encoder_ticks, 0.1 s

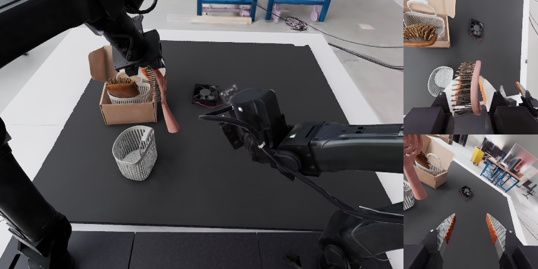R joints 56 65 31 6 39 -10, 288 -95 214, 92 14 -36, 30 -85 44, 56. L joints -26 89 93 -61 2 -33, 342 102 290, 46 -28 -84, 1 -95 32, 32. Camera -206 0 627, 71 -2 -70, -1 -100 2
2681,2792,2404,2120,2487,1933,56,1752,3057,3109,1353,2073,1671,32

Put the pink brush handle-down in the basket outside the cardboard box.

2640,2792,2444,2011,2404,1953,57,1706,2977,3022,1435,1904,1728,0
